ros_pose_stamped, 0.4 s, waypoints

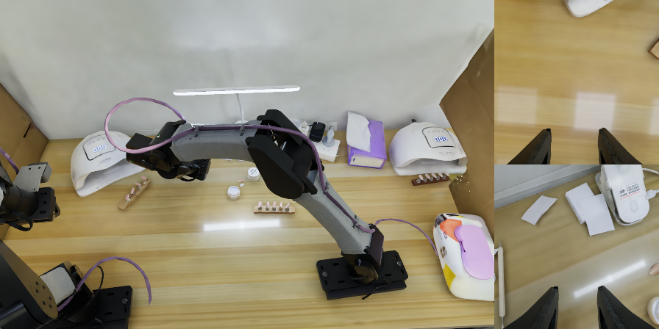R 326 40 100, 62 -29 -73, -46 -89 -4, 27. L 192 386 132, 32 0 -95, 0 -100 1, 32. Camera -222 -15 781, 60 -8 -79, -13 -99 0
right_pose: {position: {x: 0.3256, y: 0.0399, z: 0.1004}, orientation: {x: 0.901, y: -0.228, z: 0.364, w: 0.068}}
right_gripper: {position: 0.0269}
left_pose: {position: {x: 0.1925, y: 0.3862, z: 0.1315}, orientation: {x: 0.986, y: 0.002, z: 0.164, w: 0.002}}
left_gripper: {position: 0.0317}

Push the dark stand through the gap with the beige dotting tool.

right_pose: {position: {x: 0.3428, y: 0.1441, z: 0.0708}, orientation: {x: 0.922, y: -0.082, z: 0.375, w: 0.042}}
right_gripper: {position: 0.0257}
left_gripper: {position: 0.0325}
